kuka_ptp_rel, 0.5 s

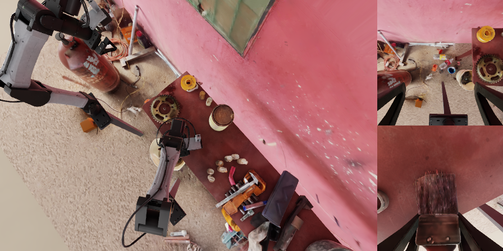R joints 39 93 60 -53 12 68, 244 -154 58, 17 -12 -98, -48 -87 2, 47. L joints 14 76 99 -84 6 11, 272 356 311, 48 1 -88, 2 -100 0, 98. Camera 225 -215 946, 12 14 -98, 77 -64 0

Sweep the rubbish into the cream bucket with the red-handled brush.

R: PTP_REL {A1 2.97, A2 -1.38, A3 -1.56, A4 -0.22, A5 0.22, A6 3.42}
R: GRIP(4.4)
